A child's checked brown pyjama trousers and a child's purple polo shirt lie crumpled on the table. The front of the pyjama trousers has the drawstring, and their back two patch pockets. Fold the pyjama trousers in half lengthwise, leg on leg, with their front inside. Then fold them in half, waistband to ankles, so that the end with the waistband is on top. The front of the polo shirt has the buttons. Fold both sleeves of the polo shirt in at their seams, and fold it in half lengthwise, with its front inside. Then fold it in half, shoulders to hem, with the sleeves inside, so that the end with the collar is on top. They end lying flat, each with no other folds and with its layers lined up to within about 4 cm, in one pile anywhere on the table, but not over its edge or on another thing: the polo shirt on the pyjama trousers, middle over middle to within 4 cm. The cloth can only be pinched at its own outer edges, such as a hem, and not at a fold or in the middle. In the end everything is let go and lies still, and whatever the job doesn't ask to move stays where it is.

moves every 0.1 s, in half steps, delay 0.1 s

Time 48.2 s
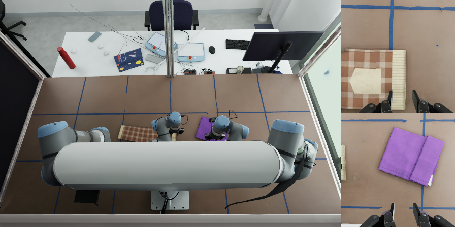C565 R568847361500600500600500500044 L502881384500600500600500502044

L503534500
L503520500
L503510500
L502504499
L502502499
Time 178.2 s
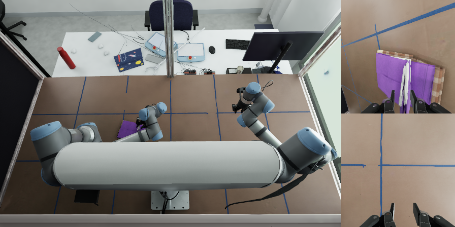C565 R618837411500600500600500500043 L432866395440579487580558484035

hold
hold
hold
hold
hold
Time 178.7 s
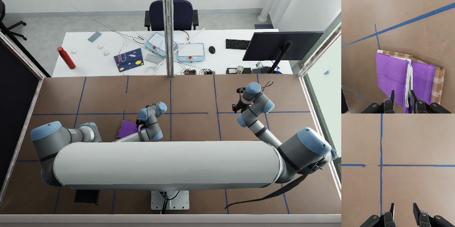C565 R618837411500600500600500500043 L432866395440579487580558484035

hold
hold
hold
hold
L510486502
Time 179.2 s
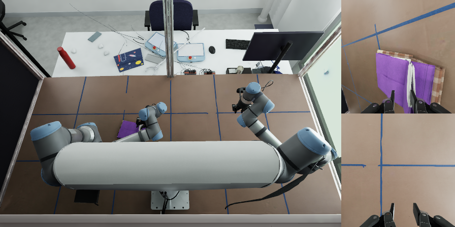C565 R618837411500600500600500500043 L432866395440579487580558484035

L519470505
L519434498505498483500
L515400490508496468500
L502370473513494443508
L483352460518492427508
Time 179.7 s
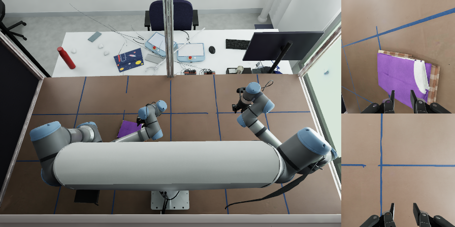C565 R618837411500600500600500500043 L434858395447584489585551486035

L472352427519492415509
L467354401523492410509
L470378393519492421505
L476402394517494432500
L483432419511496453500
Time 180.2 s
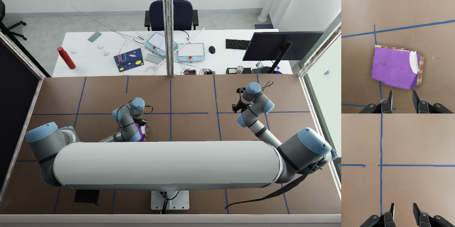C565 R618837411500600500600500500043 L430838383487599497599512493044

L490458446507498471500
L493476469503498485500
L496488483501498492500
L498494491
L498498494
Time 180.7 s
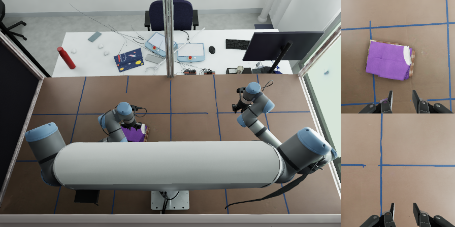C565 R618837411500600500600500500043 L429833377500600500600500494044

hold
hold
hold
hold
hold
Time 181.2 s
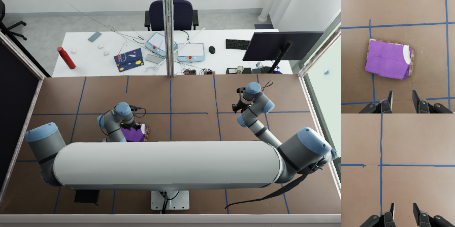C565 R618837411500600500600500500043 L429833376501600500600499495044

hold
hold
hold
hold
hold
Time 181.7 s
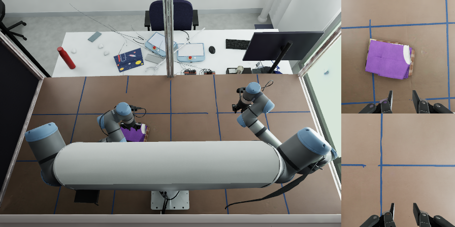C565 R618837411500600500600500500043 L429833376500600500600500495044

hold
hold
hold
hold
hold
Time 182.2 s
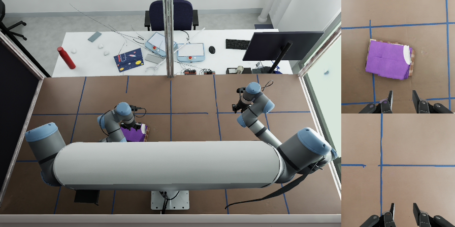C565 R618837411500600500600500500043 L429833377500600500600500495044

done
